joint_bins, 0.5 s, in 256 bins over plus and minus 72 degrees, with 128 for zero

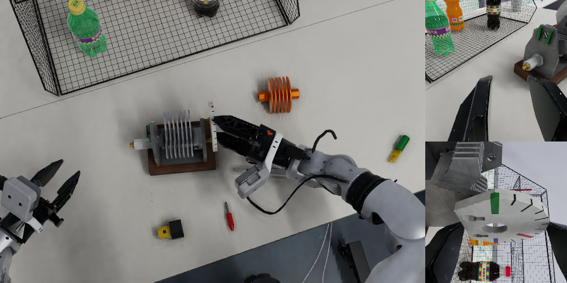R joints -67 -55 82 17 -19 -22 -31, 366 -36 126, 55 83 -1, 0 1 100, 71. L joints -16 78 -24 15 -73 -13 -44, 336 221 126, 72 -67 -20, -68 -73 -1, 31. Camera 87 22 917, 31 -5 -95, -17 -99 0

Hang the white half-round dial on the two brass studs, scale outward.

128 128 128 128 128 128 128 92 128 128 128 128 128 128 128 96
